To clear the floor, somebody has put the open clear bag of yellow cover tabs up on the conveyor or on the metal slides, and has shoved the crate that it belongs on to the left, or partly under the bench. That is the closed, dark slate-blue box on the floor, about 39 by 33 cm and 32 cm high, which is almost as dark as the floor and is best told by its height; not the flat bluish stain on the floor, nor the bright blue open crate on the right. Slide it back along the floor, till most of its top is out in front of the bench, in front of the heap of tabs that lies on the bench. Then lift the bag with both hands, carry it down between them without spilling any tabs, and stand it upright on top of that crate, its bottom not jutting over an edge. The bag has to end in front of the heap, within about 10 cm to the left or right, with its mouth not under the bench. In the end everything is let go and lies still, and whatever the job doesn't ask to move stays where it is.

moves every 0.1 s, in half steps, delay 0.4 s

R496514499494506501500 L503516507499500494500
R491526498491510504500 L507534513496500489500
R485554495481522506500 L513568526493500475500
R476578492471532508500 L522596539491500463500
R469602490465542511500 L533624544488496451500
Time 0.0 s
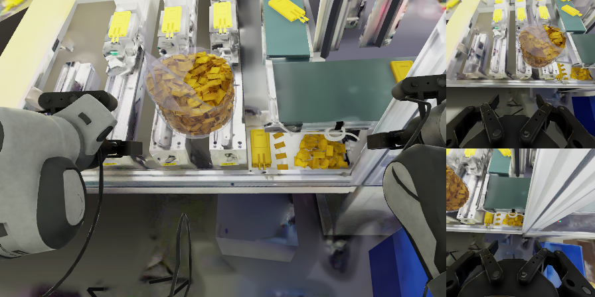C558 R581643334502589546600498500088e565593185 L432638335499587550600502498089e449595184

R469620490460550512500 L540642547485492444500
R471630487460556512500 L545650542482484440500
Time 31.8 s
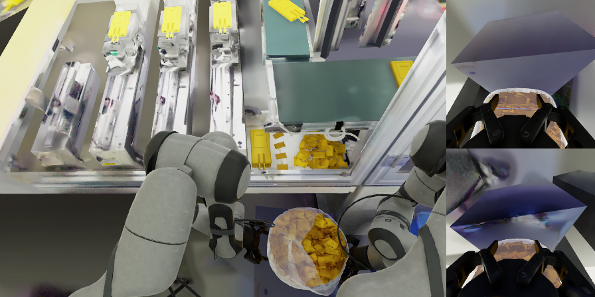C558 R576800305445582512479499402088e608632314 L523794317571569486519500598089e478631319

R424476519512504518500 L566510503503506485500
R432476515511502516500 L555514501502506489500
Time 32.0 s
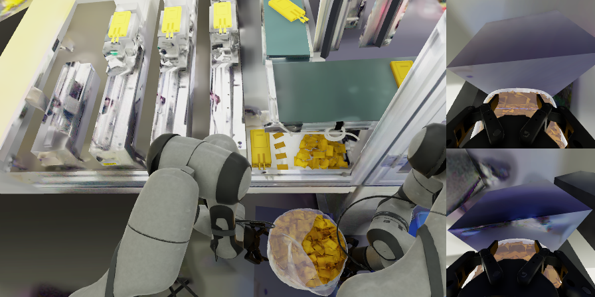C558 R577803306445583512478500402088e609635315 L523797317571569486520500598089e478634320

R440480514511502514500 L547518503502506491500
R457488508508504509500 L531524504503506495500
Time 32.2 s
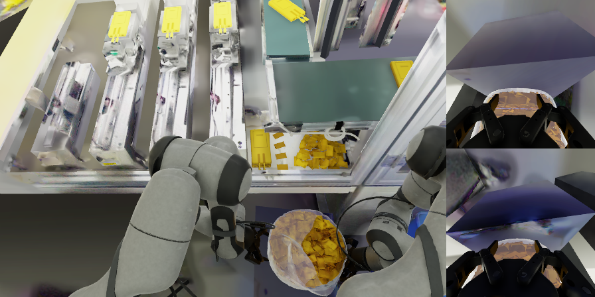C558 R577805306445583512478500402088e609637315 L524799317571569486520500598089e478636320

R474498505505504505500 L516530507504504499500
R496498499505504503500 L498524513
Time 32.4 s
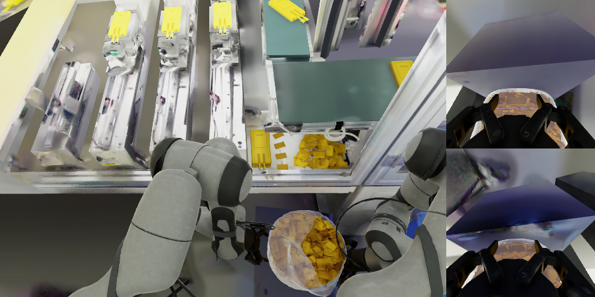C558 R577806306445583512478500402088e609638315 L523801317570570486520500598089e478638320

R515498495504504501500 L481518516504504499500e494516503
R517496495 L483512518
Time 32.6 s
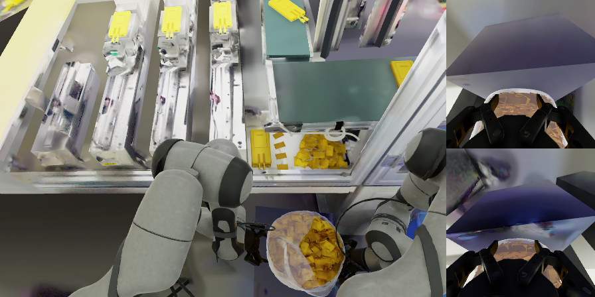C558 R576806306444582513479501402089e609639315 L523803317569571486520500598089e479639320

R515494493 L488508521
R507492493 L488508521
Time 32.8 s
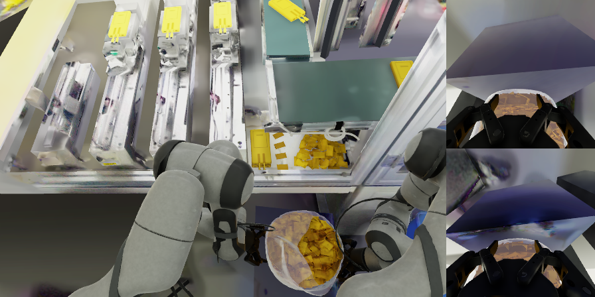C558 R576807306444582513479501402089e609639315 L522804317569571486520500598089e479641320

R500490492 L488508521
R496490491 L488508521
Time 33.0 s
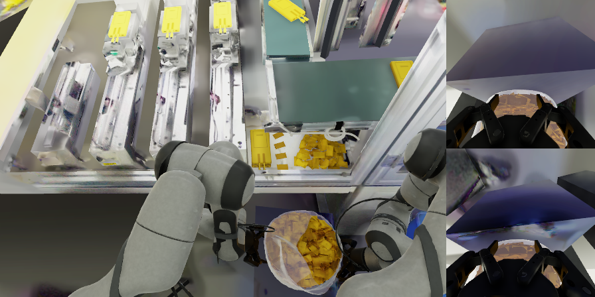C558 R577807306445582513479501402089e609639315 L522805317568572486521500598089e480641320

R498490490 L488508521
R498490490 L490508520
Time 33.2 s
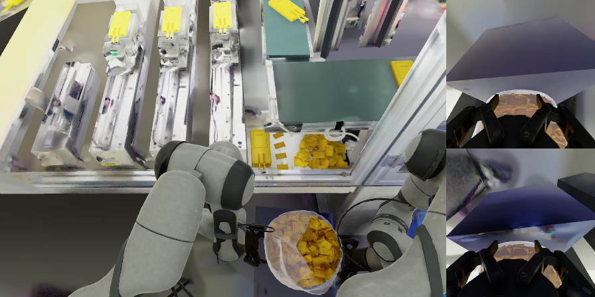C558 R578807307445583513478501402089e609639315 L522805317568572486521500598089e480641320

R498490492 L495506515
R499492496 L498506509
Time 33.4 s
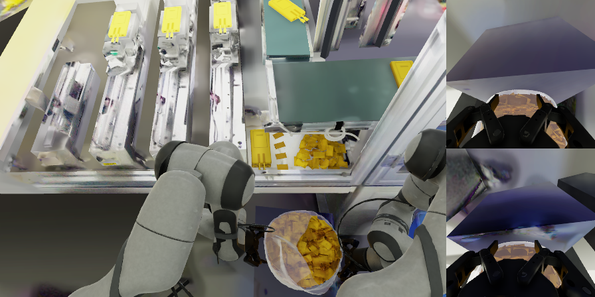C558 R579807307445582514478502402089e609639315 L522805317568572486521499598089e480641320

R500492500 L500508502
R499494504 L502508498
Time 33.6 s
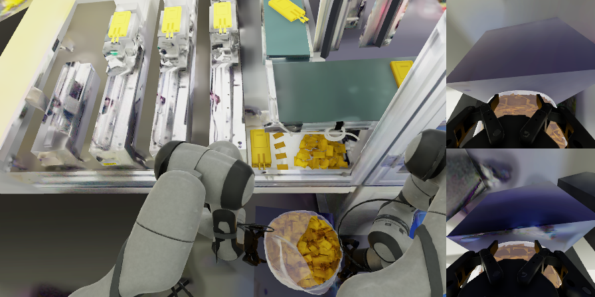C558 R578807306445582514478502403089e609639315 L521805318568572486522499598089e479641320

R499494506 L503506495
R497494507 L502502498
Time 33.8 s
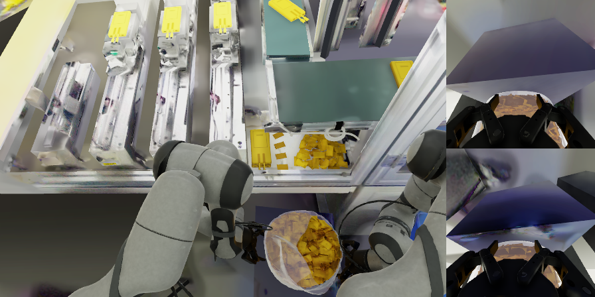C558 R578807305444582515477502403089e610639314 L520805319568572486522498598089e479641321

R497494505
R496496503
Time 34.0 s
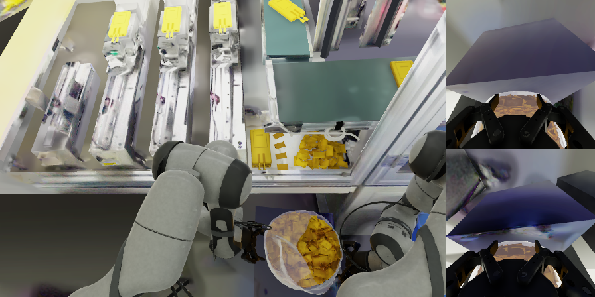C558 R578807305444581515477502403089e611639314 L520806320569571486522498598089e478642321

hold
hold
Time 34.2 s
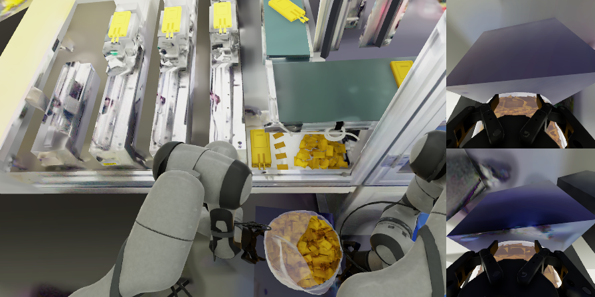C558 R579807305444581516477503403089e611639314 L520806319569571486522498598089e478643321

hold
hold
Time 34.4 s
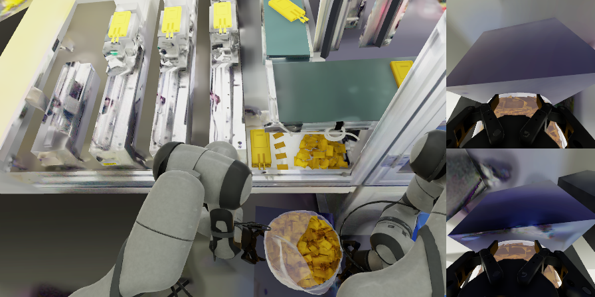C558 R578806306444581516477503403089e611639314 L520807319569571486522498598089e478643321

hold
hold
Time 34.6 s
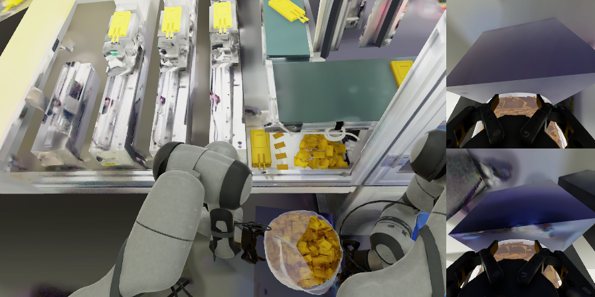C558 R578806306444581516477503403089e611638314 L520807319569571486522498598089e478643321

hold
R516484497 L488478502
R529464492 L474458505
R541418490 L461414508
R547378489 L453372509
R543350492 L454342507
R538332495 L458324504
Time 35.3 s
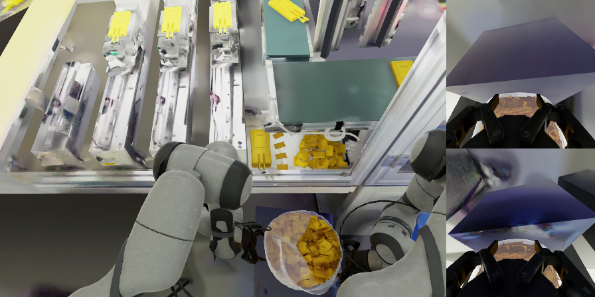C558 R578806306444581516477503403089e611638314 L520807319569571486522498598089e479643321

R526350497500506502500 L465342499496496499500
R516372497501506504500 L470366492496496499500
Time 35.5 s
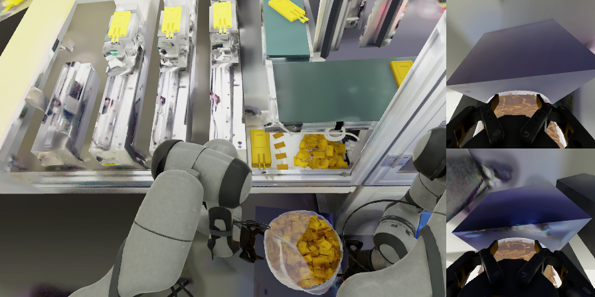C558 R581802304444582514479503402089e611634313 L518803320568572486523497597089e478639321

R504414497501506504500 L479410488494496499500
R497450496499506506500 L487446486494496499500
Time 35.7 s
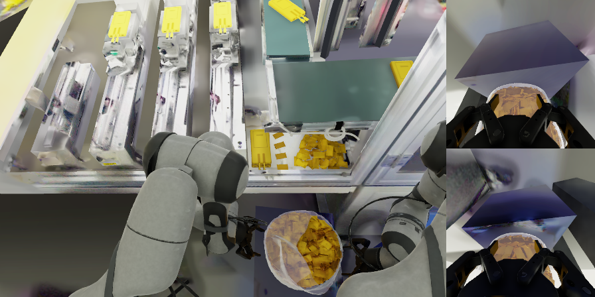C558 R585793304445582514480502402089e610624311 L515794322568572486524496597089e476630320

R495476497499504506500 L491472487494496499500
R496490499497504507500 L492486491494496499500
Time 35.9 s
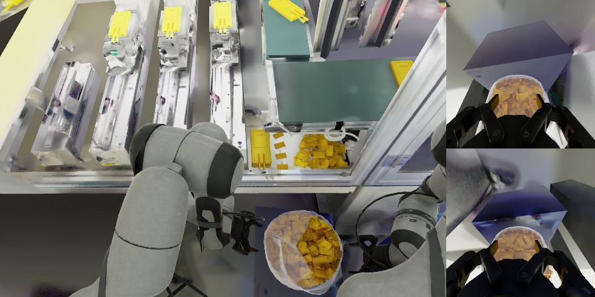C558 R587783304446583514479503402089e608614307 L513783323568572486524496597089e474620317

R498496500499504504500 L493490493496496499500
L493490495496496499500
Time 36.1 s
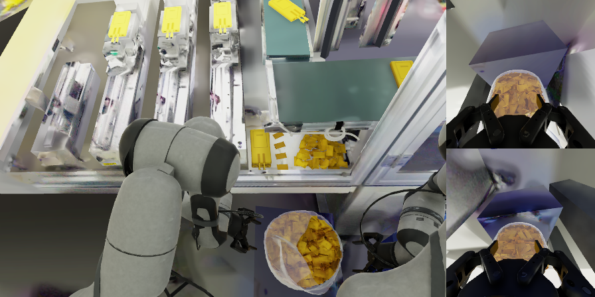C558 R588776304446583515479503402089e607607305 L512777323568572486524496597089e473614315

L494490499
L496490501
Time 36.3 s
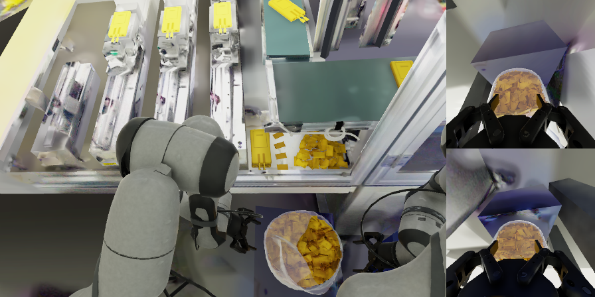C558 R588775303446583515478503402089e606606304 L512776322568572486524496597089e472612315

L498492502
L500494502
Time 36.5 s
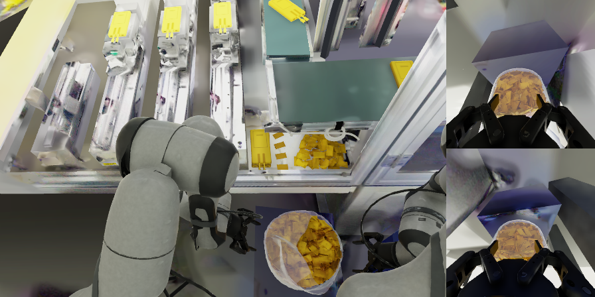C558 R587774303445582515478503403089e606606304 L511776321568572486523497597089e472612315

hold
hold
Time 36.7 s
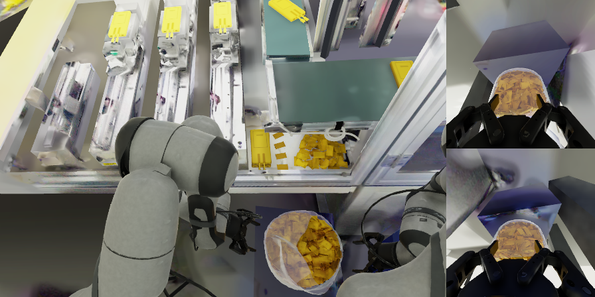C558 R587774303445582515477503403089e606606303 L511775321569571486522498597089e472612315

hold
hold
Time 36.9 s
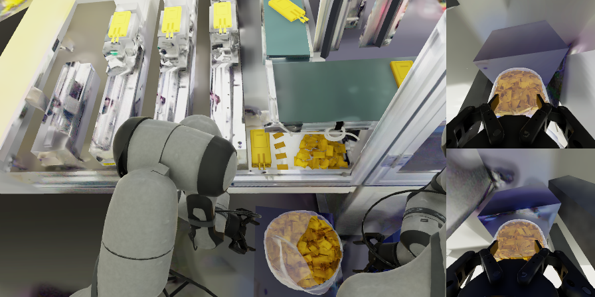C558 R587774303444582515476502403089e607606303 L511774321569571486522498598089e472611314

hold
hold
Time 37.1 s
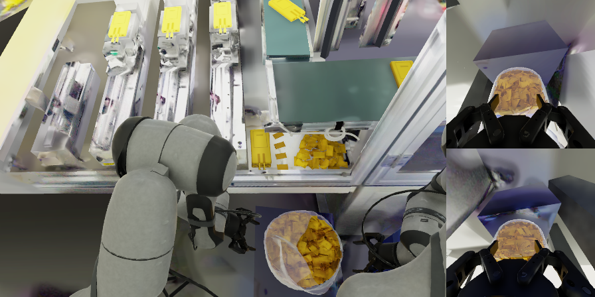C558 R587774303444582515476502403089e607606303 L511774322569571486522498598089e471611314

hold
hold
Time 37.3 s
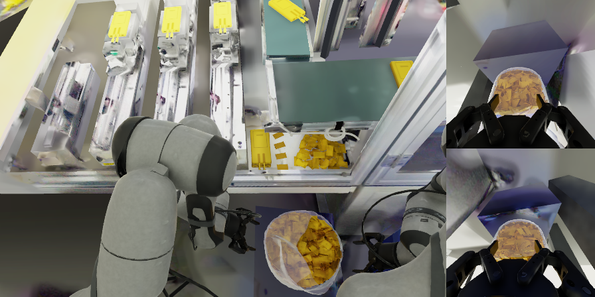C558 R587774303444582515476502403089e606606303 L511774322569571486522498598089e471611314

hold
hold
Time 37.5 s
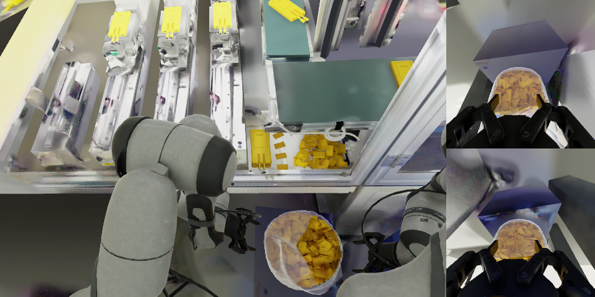C558 R587774303444582515477502403089e606605303 L511774322569571486522498598089e471611314

hold
hold
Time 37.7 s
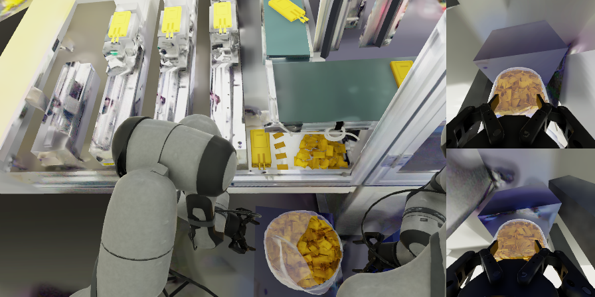C558 R587774303444582515477502403089e606605304 L511774321569571486522498598089e471611314

hold
hold
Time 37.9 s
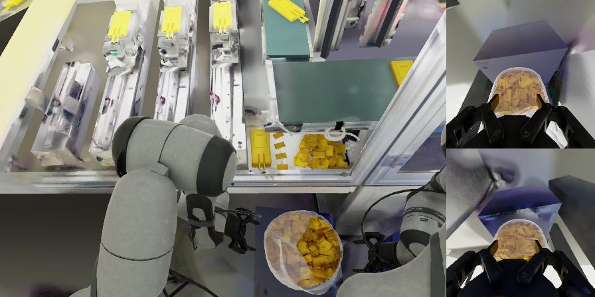C558 R587774303444582515477503403089e606605304 L511774321569571486522498598089e471611314

hold
hold
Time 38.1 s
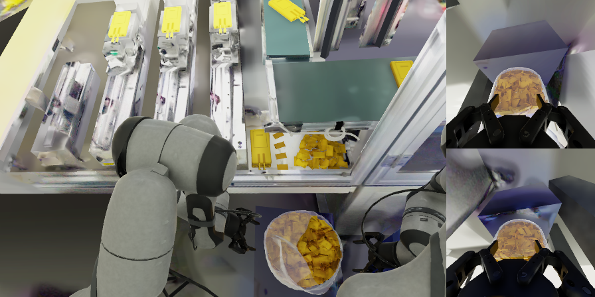C558 R587774304444582515477503403089e606605304 L511774321569571486522498598089e471611314

hold
hold
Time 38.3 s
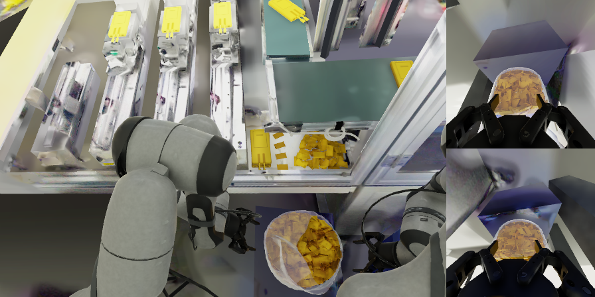C558 R588774303444582515477503403089e606605304 L511774321569571486522498598089e471611314

done
